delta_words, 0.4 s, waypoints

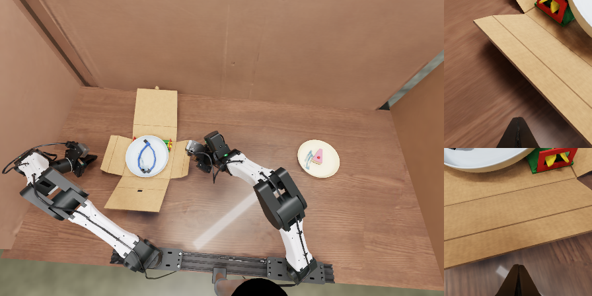R -96 873 371, -67 70 25, 32 -3 95, 0. L -520 878 379, 53 62 58, 72 4 -69, 0. Camera 932, 2 90 44, 100 -2 0

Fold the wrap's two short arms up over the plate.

R left 5 down 32 near 9 tipnear 2 tipright 2 L right 17 down 28 near 2 tipaway 1 tipright 4
